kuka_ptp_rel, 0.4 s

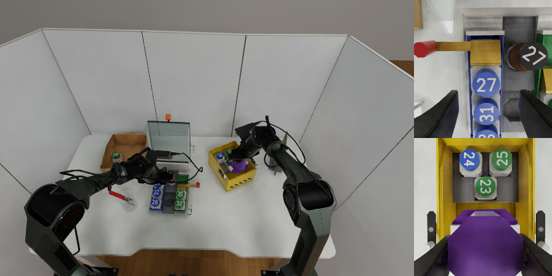R joints 12 107 -87 6 54 -18, 433 -193 187, 29 17 -94, 46 -89 -2, 57. L joints -28 103 -62 15 38 -37, 350 151 132, 33 -2 -94, -6 -100 0, 55. Camera -103 -45 923, 65 -1 -76, 1 -100 2

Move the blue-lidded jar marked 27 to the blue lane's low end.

R: PTP_REL {A1 -0.47, A2 1.04, A3 4.31, A4 1.28, A5 -5.63, A6 -3.29}
R: GRIP(16.0)
L: PTP_REL {A1 0.68, A2 4.50, A3 2.08, A4 2.72, A5 -6.82, A6 -2.63}
L: GRIP(56.2)
